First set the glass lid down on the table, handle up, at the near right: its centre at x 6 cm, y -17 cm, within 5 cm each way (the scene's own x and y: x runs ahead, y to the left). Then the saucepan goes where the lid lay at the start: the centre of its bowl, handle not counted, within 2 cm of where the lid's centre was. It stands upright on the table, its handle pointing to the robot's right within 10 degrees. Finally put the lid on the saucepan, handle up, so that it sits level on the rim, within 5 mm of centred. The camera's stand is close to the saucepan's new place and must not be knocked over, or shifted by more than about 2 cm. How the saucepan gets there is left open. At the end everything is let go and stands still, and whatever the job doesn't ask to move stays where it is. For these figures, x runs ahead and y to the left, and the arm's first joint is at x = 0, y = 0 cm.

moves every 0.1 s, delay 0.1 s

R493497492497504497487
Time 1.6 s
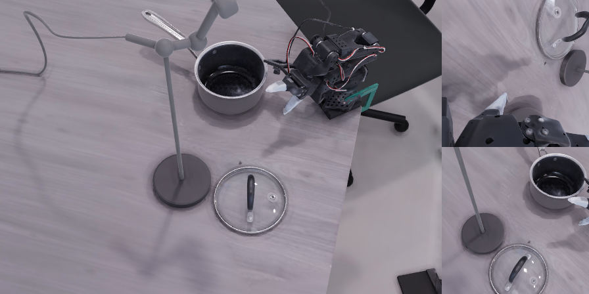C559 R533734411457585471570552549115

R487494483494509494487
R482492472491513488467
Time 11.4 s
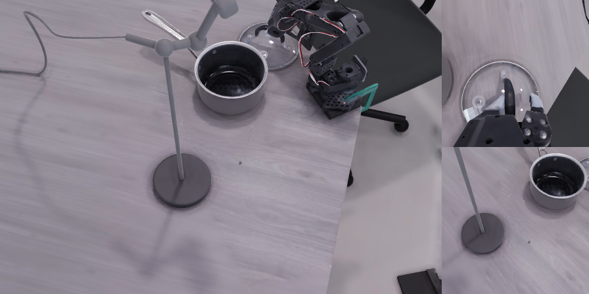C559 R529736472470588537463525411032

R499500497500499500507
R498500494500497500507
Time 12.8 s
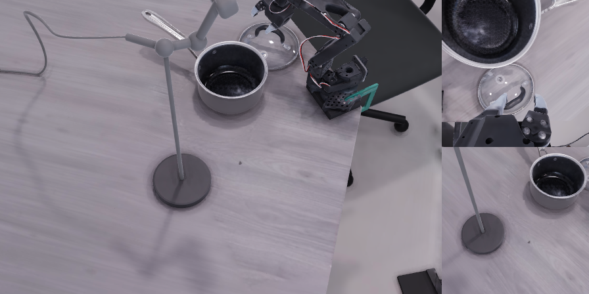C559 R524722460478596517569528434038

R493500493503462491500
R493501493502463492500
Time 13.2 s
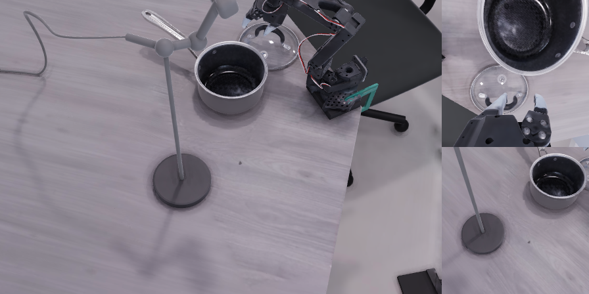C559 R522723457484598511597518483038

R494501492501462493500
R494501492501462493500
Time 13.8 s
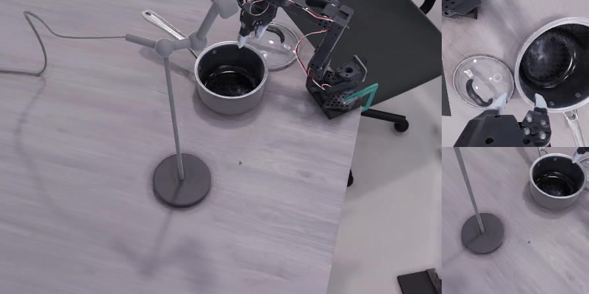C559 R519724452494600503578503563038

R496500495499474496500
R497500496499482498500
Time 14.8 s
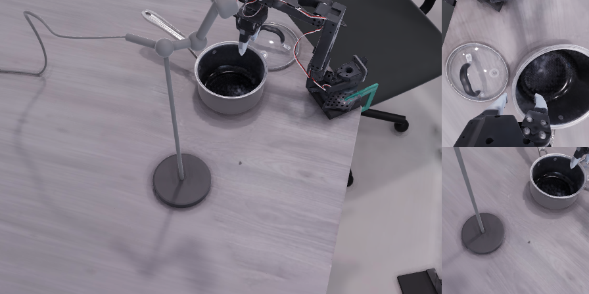C559 R517724450499600501552500585038

R499509500
R498516500
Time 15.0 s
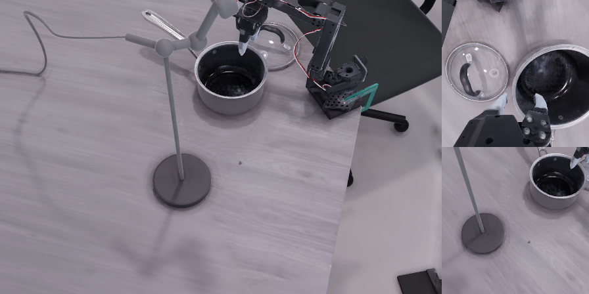C559 R517724450498600501552500585038

R500513499
R500511499499500499493
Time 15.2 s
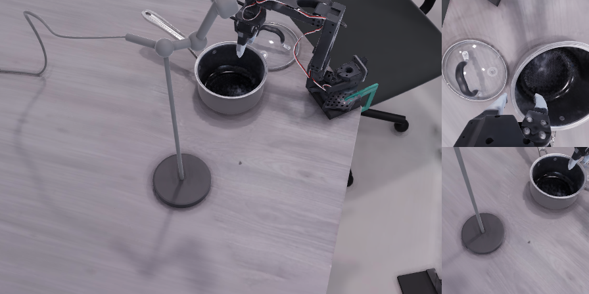C559 R516727450497600501552500585038

R499511499500500500493
R500512498499501499495
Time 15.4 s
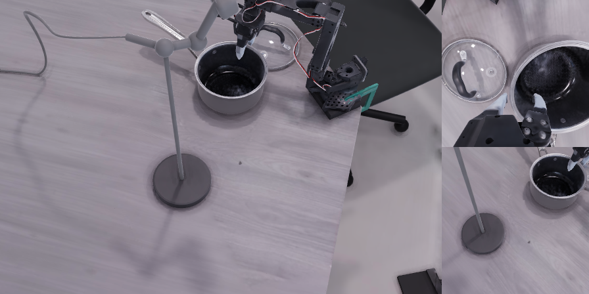C559 R516728450497600501552501586035

R500510498
R501507498
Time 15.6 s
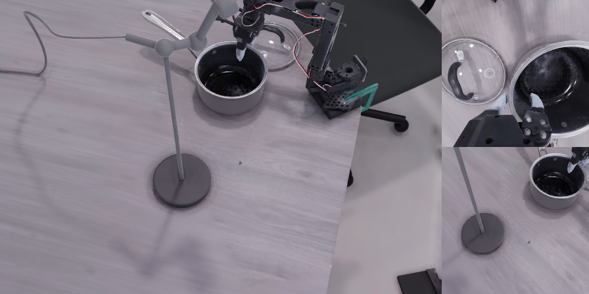C559 R516730450497600501551501586032

R500506498500501499494
R499507497500501500494
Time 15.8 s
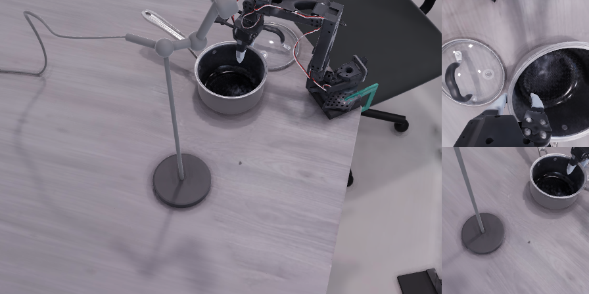C559 R515731449497600501551501586031

R500509497500501499495
R500507497
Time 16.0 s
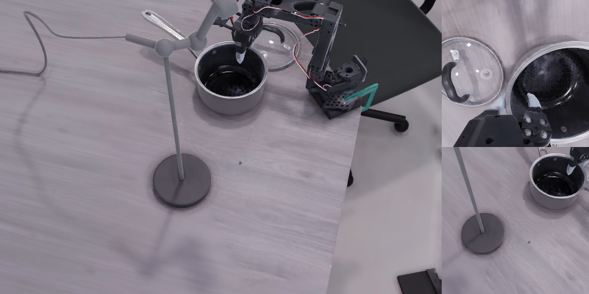C559 R515733449497600501550501587027

R501504498500502499474
R501502499500501499474
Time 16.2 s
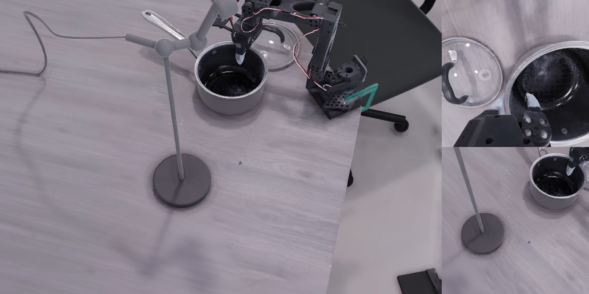C559 R515733449497600501550501586021

R501502499500501499485
R501502499500501499492
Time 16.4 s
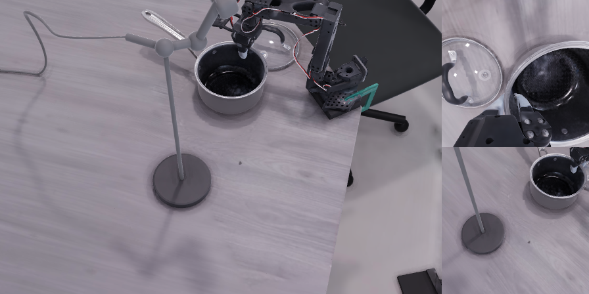C559 R515733449497600501550501586009

R501502499500501499492
R501502499500501499492
R501502499
hold
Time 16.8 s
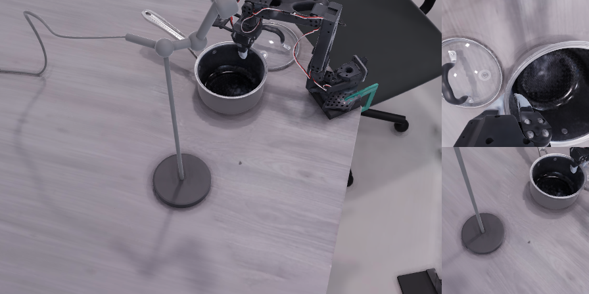C559 R515733449497600501551501586009

hold
hold
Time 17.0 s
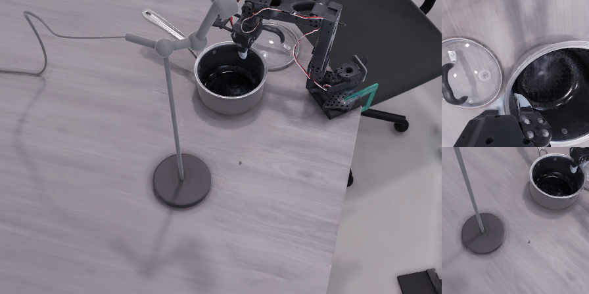C559 R515733449497600501551501586009

R504501488
R507501476500501500492
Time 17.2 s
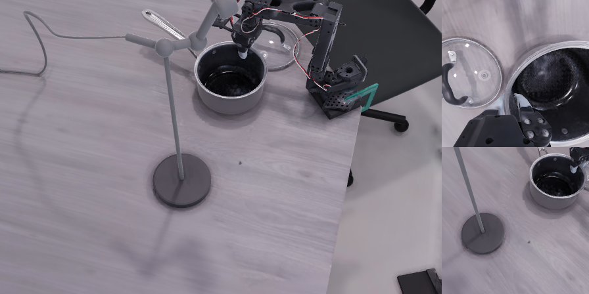C559 R515733448496600501552501585009

R510501466499500499492
R512501462
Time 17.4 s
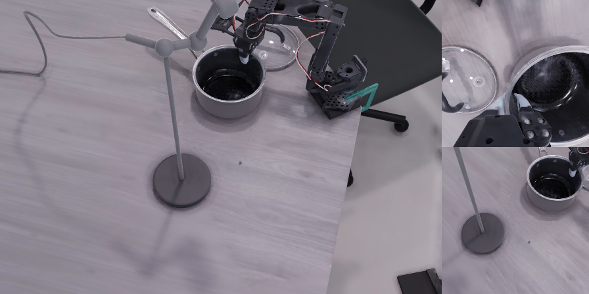C559 R516734443495600501555502583009

R510501468499498499493
R512500468499499498493
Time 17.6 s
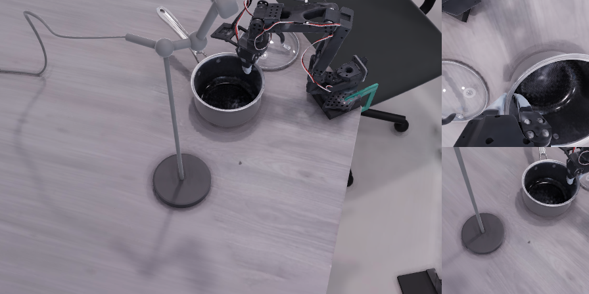C559 R517734436494600500557503582008

R514501465500500498493
R513501469500499498493
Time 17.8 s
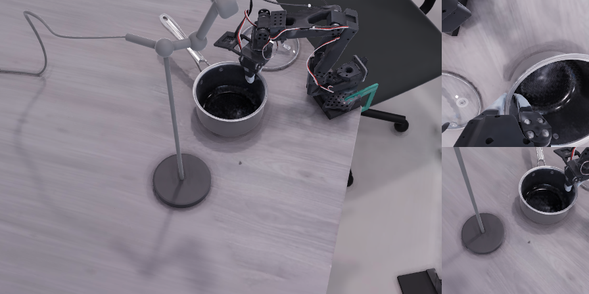C559 R519734430494600500560504580008

R514501469500500498493
R515501467500502498493
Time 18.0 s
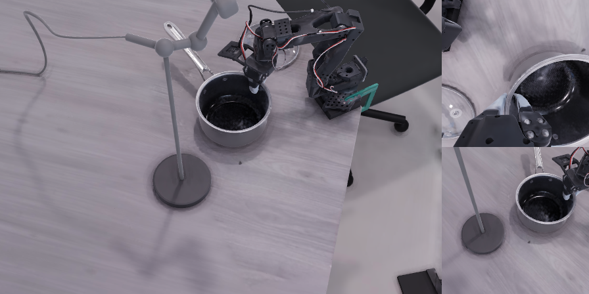C559 R521734423494600499561505579008

R515501470500500498493
R515500470501501498493
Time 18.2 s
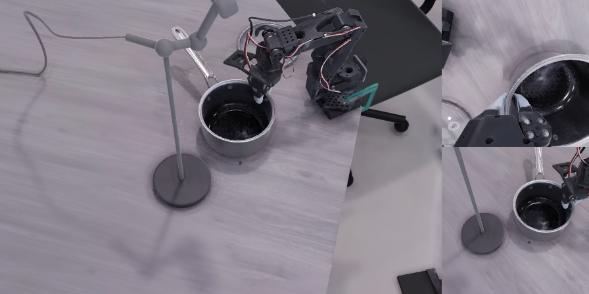C559 R524734417494600498565505576008

R515501468501504498493
R513500470501503499493
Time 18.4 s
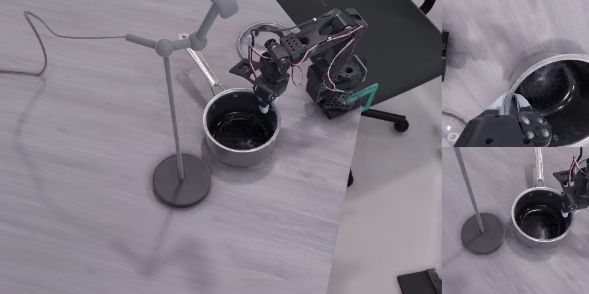C559 R526734410496600497569505572008

R513500470501502499493
R513500467501503499493
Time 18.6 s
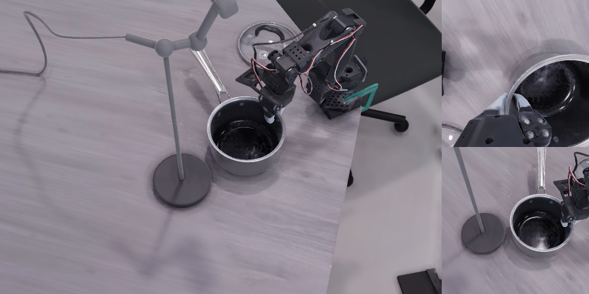C559 R529734405497600497572504569008

R512500470501501500493
R509500468500500500493
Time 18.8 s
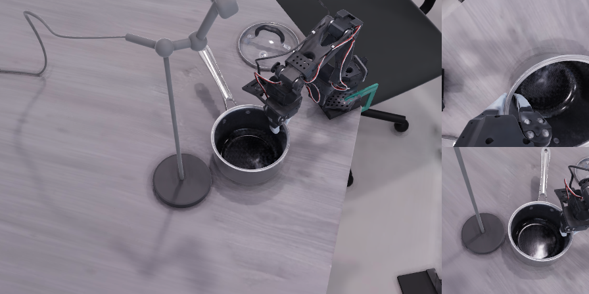C559 R532734398498600498575503566008

R507500465500501500493
R506500468500499500493
